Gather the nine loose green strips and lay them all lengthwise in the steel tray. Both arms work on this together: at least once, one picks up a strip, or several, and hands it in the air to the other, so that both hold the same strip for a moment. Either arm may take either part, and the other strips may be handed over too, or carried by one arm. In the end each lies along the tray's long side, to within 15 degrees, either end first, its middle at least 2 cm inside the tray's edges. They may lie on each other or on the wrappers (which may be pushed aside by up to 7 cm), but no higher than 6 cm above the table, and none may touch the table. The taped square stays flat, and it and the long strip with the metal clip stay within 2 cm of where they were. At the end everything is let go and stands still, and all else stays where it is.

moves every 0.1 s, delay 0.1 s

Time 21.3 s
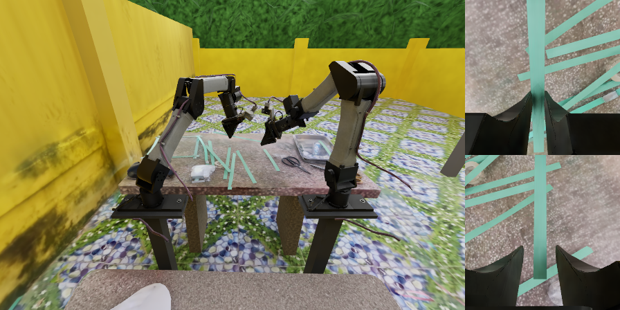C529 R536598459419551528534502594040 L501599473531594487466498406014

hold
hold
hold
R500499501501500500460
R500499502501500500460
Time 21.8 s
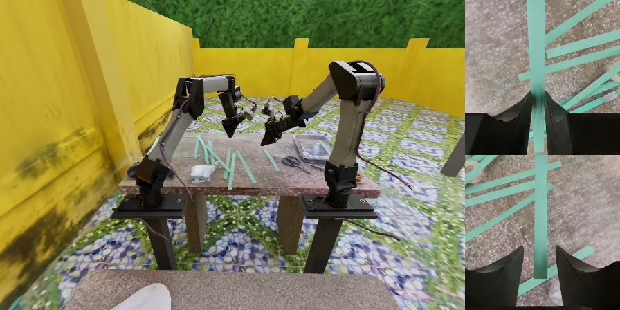C529 R536599459419552528534502594029 L501599473531594487466498406014

R500499501501500500482
R500499501501500500486
R500499501501500500486
R500499501500500500486
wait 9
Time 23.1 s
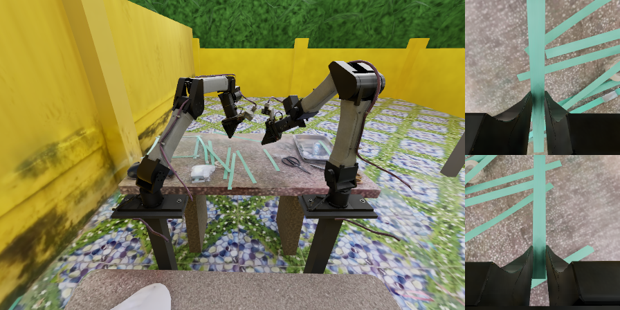C529 R536599459419552528534502594014 L501599473531594487466498406014

hold
L500501500500500500533
L500501500500500500533
L500500500500500500526
hold
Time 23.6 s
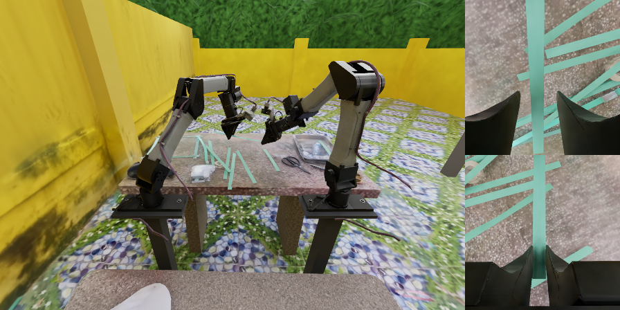C529 R536598459419552528534502594014 L501599473531594487466498406046

hold
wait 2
L496492502
L491483504
R510500496 L481473506501497500500
